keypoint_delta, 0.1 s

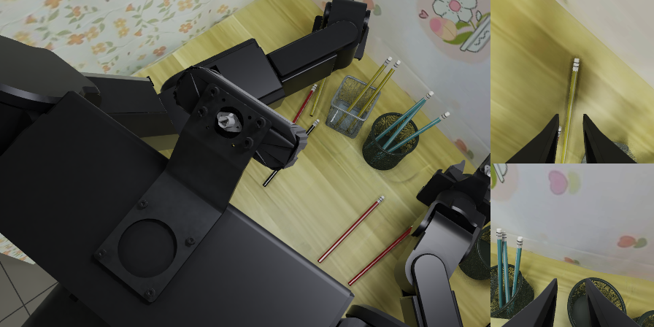R 364 738 257, 53 43 73, 81 0 -59, 29. L 179 845 549, 5 98 21, 97 0 -24, 25. Base. Camera 908, 0 94 35, 100 0 0

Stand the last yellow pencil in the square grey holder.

R500500500496500503504500497 L501508497508500493499503495
